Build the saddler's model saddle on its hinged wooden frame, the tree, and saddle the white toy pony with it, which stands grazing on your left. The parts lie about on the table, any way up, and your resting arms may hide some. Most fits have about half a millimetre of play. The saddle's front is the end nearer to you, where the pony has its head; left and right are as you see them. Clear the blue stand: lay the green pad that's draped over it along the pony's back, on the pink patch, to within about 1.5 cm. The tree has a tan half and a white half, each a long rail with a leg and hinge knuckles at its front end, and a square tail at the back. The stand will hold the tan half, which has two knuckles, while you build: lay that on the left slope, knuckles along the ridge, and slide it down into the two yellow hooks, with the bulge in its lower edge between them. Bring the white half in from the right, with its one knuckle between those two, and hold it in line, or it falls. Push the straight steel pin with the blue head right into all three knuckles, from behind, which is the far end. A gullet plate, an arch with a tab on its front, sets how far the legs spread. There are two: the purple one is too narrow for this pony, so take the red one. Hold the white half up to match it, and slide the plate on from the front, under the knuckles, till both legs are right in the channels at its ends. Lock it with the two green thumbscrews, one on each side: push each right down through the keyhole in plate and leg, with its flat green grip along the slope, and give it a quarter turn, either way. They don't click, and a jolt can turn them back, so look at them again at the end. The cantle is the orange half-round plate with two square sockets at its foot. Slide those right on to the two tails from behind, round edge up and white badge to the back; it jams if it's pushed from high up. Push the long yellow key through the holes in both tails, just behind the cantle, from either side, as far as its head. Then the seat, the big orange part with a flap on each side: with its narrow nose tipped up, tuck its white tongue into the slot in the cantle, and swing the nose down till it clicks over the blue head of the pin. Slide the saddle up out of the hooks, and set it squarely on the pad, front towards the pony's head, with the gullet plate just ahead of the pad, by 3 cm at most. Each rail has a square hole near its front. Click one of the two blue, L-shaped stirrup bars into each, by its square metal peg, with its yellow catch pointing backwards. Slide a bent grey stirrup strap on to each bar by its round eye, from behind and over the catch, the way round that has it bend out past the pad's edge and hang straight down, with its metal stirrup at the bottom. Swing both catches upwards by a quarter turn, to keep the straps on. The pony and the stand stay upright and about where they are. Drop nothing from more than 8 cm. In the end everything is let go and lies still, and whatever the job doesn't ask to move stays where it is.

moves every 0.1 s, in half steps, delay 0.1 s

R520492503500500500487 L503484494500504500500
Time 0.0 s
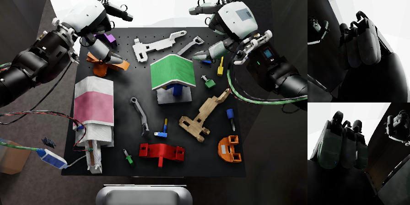C567 R523638359404528507507546411096 L476635355592537490522470593094

R538482508501500501487 L507470490501510499500
R562474515503500500481 L503452489503512497500
R582468521503502497486 L499444490504512499500
R590468522504504496480 L487438493503508500500
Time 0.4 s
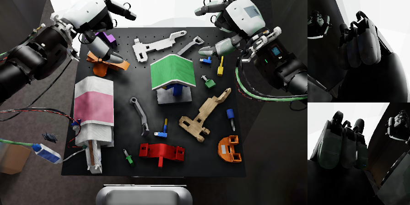C567 R528636359404526504508544411080 L477630352592535483528471591094

R589468520504504496486 L479434495501506501500
R577470517503504497492 L469434502503500503500
R568474516 L462436509504494504500
R553478512 L460434522506486503500
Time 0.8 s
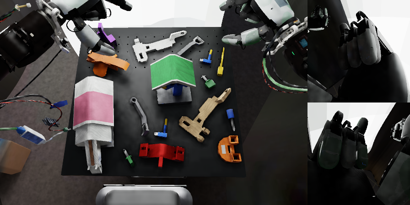C567 R543631362404527506507545411064 L474620351591537479532473591094

R544482511 L457430533507480502500
R524490508 L490426556514472503500
R510494504 L524420580521464505500
L572432572517464512500
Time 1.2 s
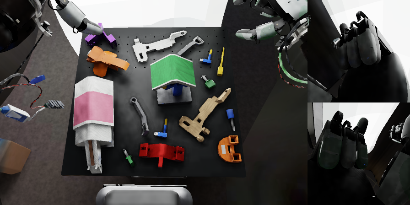C567 R550628364404528507506545411064 L467607361592540498516469594094

L612446556510470519500
L634460524498474524500
L637470501492478530500
L629476464484482538500
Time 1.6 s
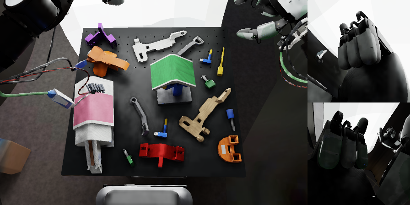C567 R551628364404528507506546411064 L479600372581554522496467594094

L623480437478484543500
L607480409476490545500
L597480390475496549500
L577484379473500550500
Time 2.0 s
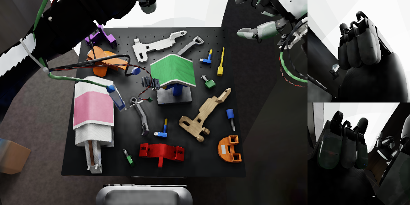C567 R551628364404528507506546411064 L494599360557579520491482598094

L562488374473502550500
L553536408481502538500
L545582446490502527500
L524618479493504518500
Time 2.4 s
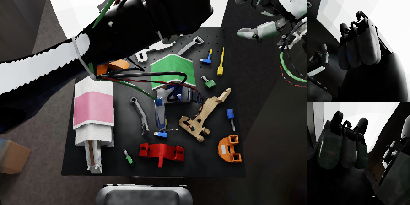C567 R551628364404528507506546411064 L503601341532594507492495600094

L510630496494504508500
L498616504498504504500
L493606504
L497586500
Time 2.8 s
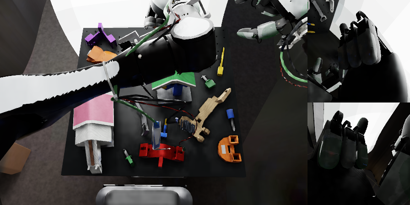C567 R551628364404528507506546411064 L506624340528596504492498600094

L504572499
L506550500
L507536499
L506518500
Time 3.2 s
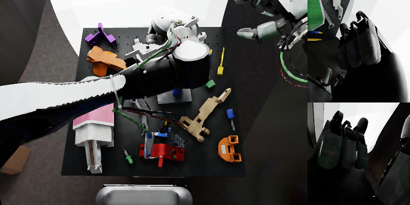C567 R551628364404528507506546411064 L506636340527596503493499600094

L503508500
hold
hold
L504514493
L507526485501504501500
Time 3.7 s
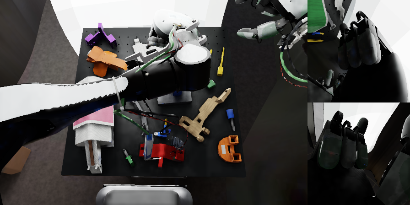C567 R551628364404528507506546411064 L507638340527596504493498600094

L507534485
L506534492
L506524497
L504514499
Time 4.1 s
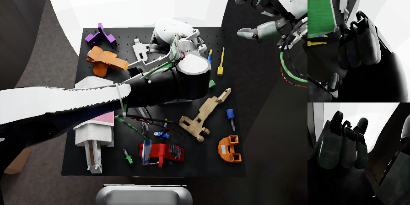C567 R551628364404528507506546411064 L507643338527596503494498600094

L504508499500502500492
L501504501500502500492
L500502503500500500476
L500502500501500501479
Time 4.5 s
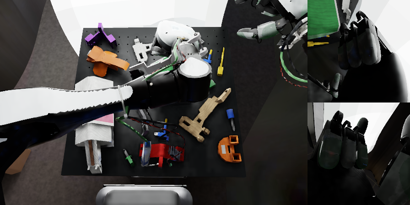C567 R551628364404528507506546411064 L508645338527596503495498600087

L500502500501500501487
L501502499500502500491
L501502499500502500491
L500502500499502501491
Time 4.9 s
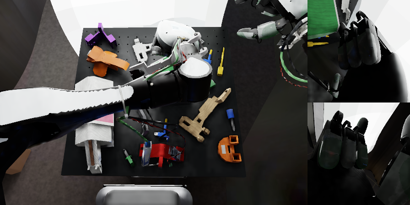C567 R551628364404528507506546411063 L508645338527596503495498600080

L499496499
L497490500
L497480500
L497470500
L498458504
L500450506
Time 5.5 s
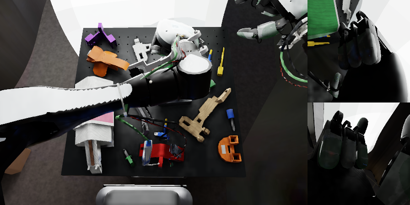C567 R551628364404528507506546411063 L508643337526596501495500600080

L501464504
L501482504
L500492503
L499494501
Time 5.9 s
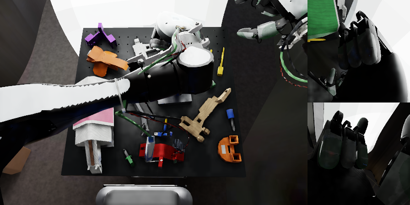C567 R551628364404528507507546411063 L508638338527596502495500600080

L499494501
L499494501
L500494503
L500494503
L500494503
L500494503
L500494503
L501496501
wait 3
L494480500
L487464501
L456450501
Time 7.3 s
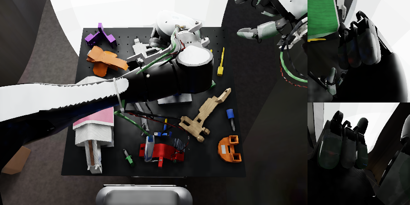C567 R551628364404528507507546411063 L507636338526597502496500600080

L425446500500498500490
L391448494
L371446490499492499490
L363466476499492499490
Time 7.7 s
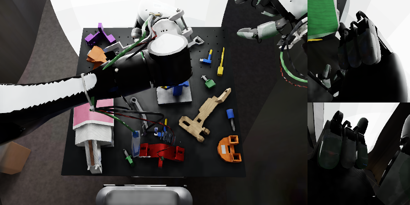C567 R551628364404528507507546411063 L495626336525597501498500600080

L361486467500494497490
L365524452500494497490
L372550445497492497490
L383562435497494500490
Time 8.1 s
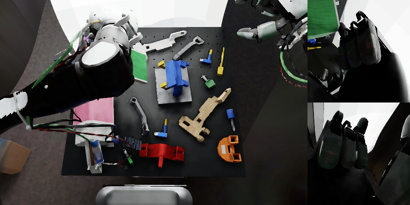C567 R551628364404528507507546411063 L473624329527596502496499600080

L391564427496496501490
L408558430
L424552435
L448544461
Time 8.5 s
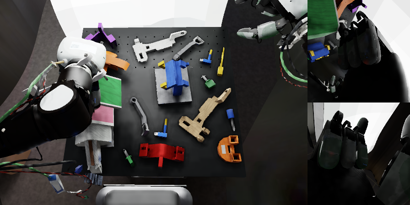C567 R551628364404528507507546411063 L457635318527596502495500600080

L474538481
L490530496
L496524498
L499516499
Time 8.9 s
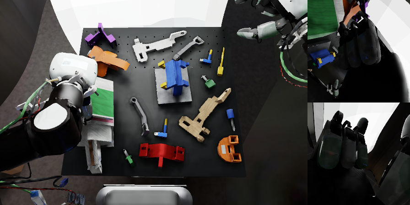C567 R551628364404528507507546411063 L453641314527596502494500600080

L499510499
L500504500
hold
hold
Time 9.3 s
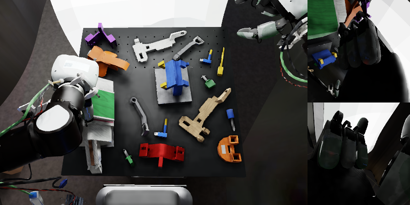C567 R551628364404528507507546411063 L453642314527596501494501600080

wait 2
L497508500
L497514500
L496516501497498500490
L497510500
L499508501
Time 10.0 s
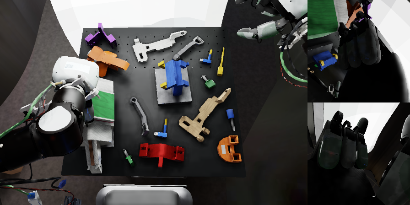C567 R551628364404528507507546411063 L453644314526596501494501600080

L500508500
L500508500
L500508500
L500506500
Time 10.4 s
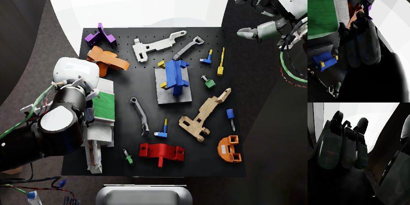C567 R551628364404528507507546411063 L453645314527596500493501600080

hold
hold
hold
L499500499500500500519
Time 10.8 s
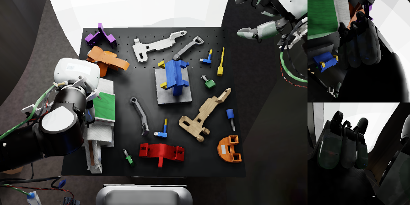C567 R551628364404528507507546411063 L453646314527596500494502600080

L499500499500500500519
L500500500500500500511
L501502499500500500508
L500502497500500500506
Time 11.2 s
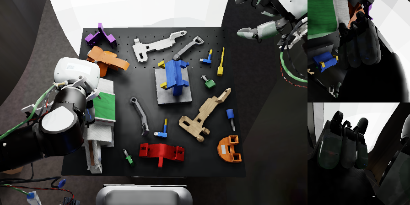C567 R551628364404528507507546411063 L453646314527596501494501600087

L500502497499500499505
hold
hold
L500490497
L497480497499500501500
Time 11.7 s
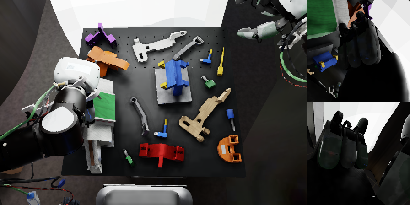C567 R551628364404528507507546411063 L453646314527596501494501600088

L499460499
L500446500
L501460501
L504482502
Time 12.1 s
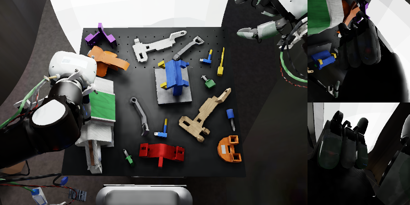C567 R551628364404528507507546411063 L452639314525597500494502600088

hold
L502500496
hold
hold
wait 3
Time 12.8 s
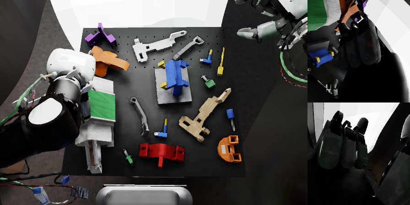C567 R551628364404528507507546411063 L452638314526597501494501600088

hold
hold
R495512486500494489500 L499484501500500500492
R489522471500490480500 L499466501500500500492
R487530454501486469495 L481460526510494502486
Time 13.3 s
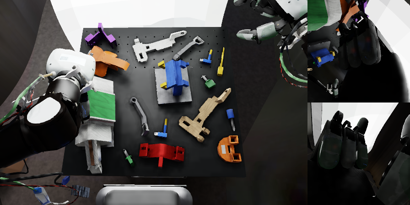C567 R550629363405532505511545412063 L452636314525597499494503600088

R486532445501484463495 L462464547520488506487
R484536432499480456494 L447476554522486509480
R483540425501476452500 L441484554522486509485
R483542422501476449495 L447490546517488509492
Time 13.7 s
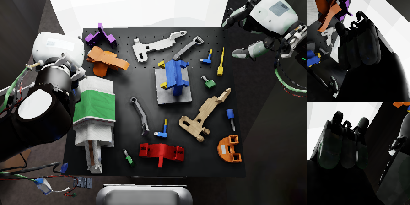C567 R545638351418557493535539415058 L446629322521597514489488599068

R482542420502476448500 L452494540514490509500
R483542419502476448500 L464494535513492507500
R483540419502476451500 L473498526508494506500
R483536428505478453495 L486502514
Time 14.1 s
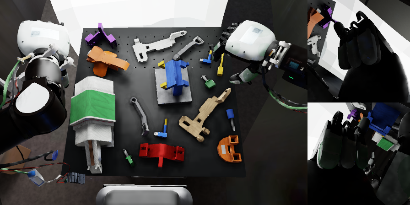C567 R542648335448583481561521424055 L438627329515596525483477596063

R484532435508478453495 L494502506
R483534444506480461500
R480540453508482468500
R485538473505490482500
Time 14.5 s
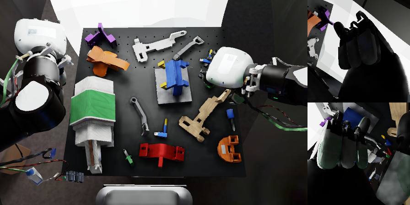C567 R539656324477595479575503434051 L437627330514596526482477596063

R492538483500496494500
R496532490
R499530490
R500524494
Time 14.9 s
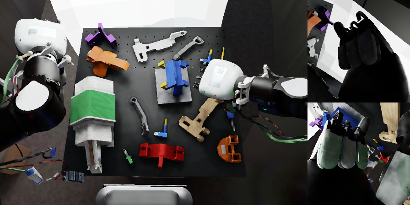C567 R537661321482596480577501437051 L437627331514596526482477596063

R497520494
R497514494
R499508496
R500504497
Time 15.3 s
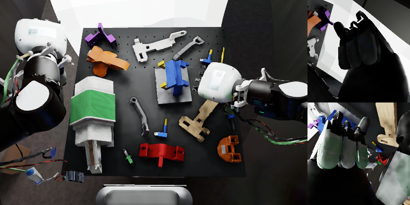C567 R537664320482596479577500437051 L437627331514596526482477596063

hold
hold
R496508498
R490514498
R486520497
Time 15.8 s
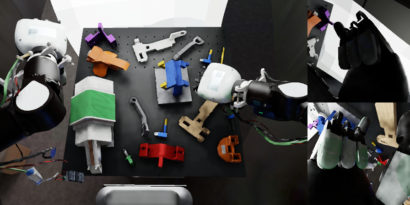C567 R537665320483596480577500436051 L437627331514596526482477596063

R483522494
R487526493
R490530490
R495524491497502500493
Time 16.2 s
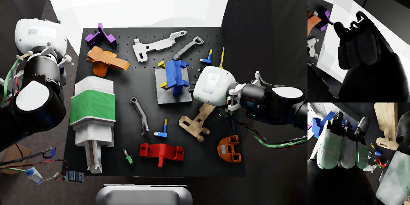C567 R535668320483597480577501437051 L437627331514596526482477596063

R496518493496502501493
R497510497499500501490
R499508496500500500493
R499504496500500500477
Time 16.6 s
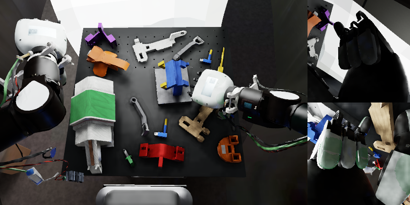C567 R535671320483596480577500436041 L437627331514596526482477596063

R499502496499500501479
R499502499499500501487
R499502499500500500490
R499502499500498500490
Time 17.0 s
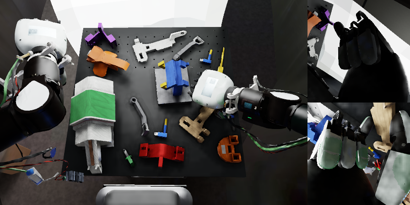C567 R535671320482596480577501436031 L437627331514596526482477596063

R497502497497500500490
R499496499
R499490499
R500478500
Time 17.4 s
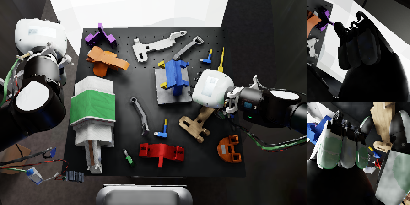C567 R535671319482596479576500436031 L437627331514596526482477596063

R501470501
R500458506506498500490
R501452507506498500490
R503466506
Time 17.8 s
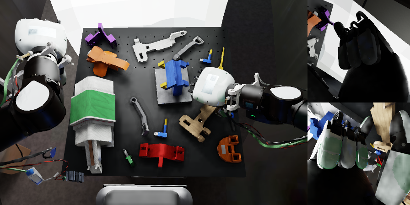C567 R534667319482596477576499435031 L437627331514596526482477596063

R503482509507500499490
R500494503
R499498499
R499498499
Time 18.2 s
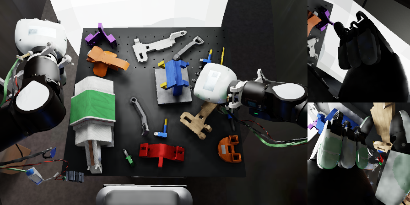C567 R535664320483597480576500435031 L437627331514596526482477596063

hold
hold
R500492500
R500484500
R487464504503494503490
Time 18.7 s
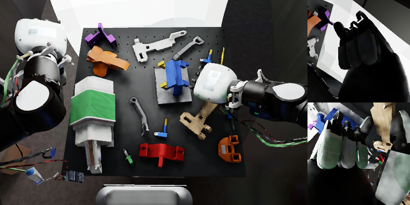C567 R535663320483596479576500435031 L437627331514596526482477596063

R473446507504490507490
R452420513508484511490
R440400516508478514490
R450392515508480509490
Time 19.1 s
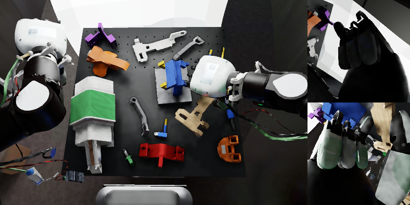C567 R529653320479595478580504440031 L437627331514596526482477596063

R464392512506484503490
R488396520507492496490
R502398526507500490490
R513404551506502477490
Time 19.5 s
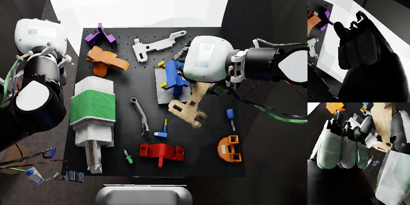C567 R524636320481595475584503446031 L437627331514596526482477596063

R516410571505500465490
R481434579502484459490
R442456572497466456490
R407472550490454457490
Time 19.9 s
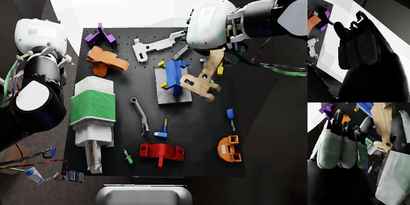C567 R530623333505597476584483448031 L437627331514596526482477596063

R388480533485450459490
R374480516484448463490
R366480501482444464490
R362494483481442466490
